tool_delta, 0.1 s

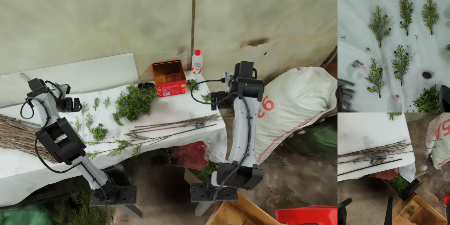R 213 629 472, -3 89 46, 100 2 2, 98. L -512 754 561, 0 87 48, 100 -3 5, 97. Camera 938, -2 82 57, 100 3 0

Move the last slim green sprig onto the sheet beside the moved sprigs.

R500500500500500500501 L507503482502504501501
